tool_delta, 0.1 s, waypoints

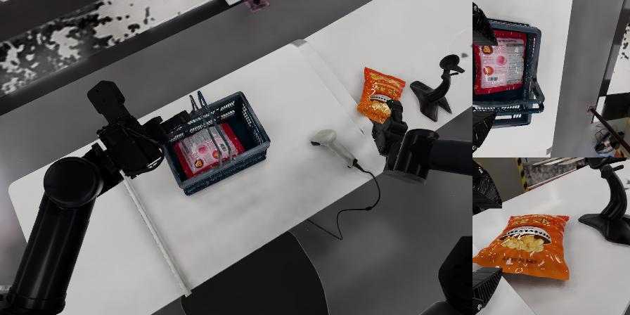R 499 997 496, 19 58 79, -25 81 -53, 72. L -158 727 323, 15 83 53, 81 -41 41, 79. Camera 1068, 0 95 32, 100 0 0

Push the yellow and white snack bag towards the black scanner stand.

R504504511494503498468 L500500500499501500501
